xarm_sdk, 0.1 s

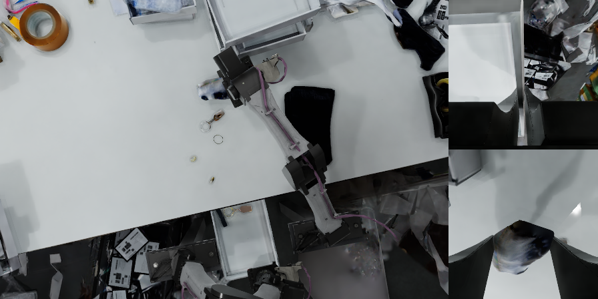R 498 -16 69, 28 -8 -96, -93 -27 -25, 68. L -112 29 -86, -2 2 -100, -100 -1 2, 5. Camera 256 51 1223, 5 -1 -100, -19 -98 0
right.set_servo_cartesian([498.2, -16.5, 69.2, -165.3, -8.4, -76.0])
right.set_gripper_position(660)
left.set_servo_cartesian([-112.4, 28.7, -86.3, 178.7, 1.2, -89.5])
left.set_gripper_position(47)

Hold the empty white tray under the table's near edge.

right.set_servo_cartesian([496.9, -24.0, 48.6, -167.8, -9.3, -76.6])
right.set_gripper_position(489)
left.set_servo_cartesian([-113.7, 26.9, -86.3, 178.6, 1.4, -89.5])
left.set_gripper_position(0)
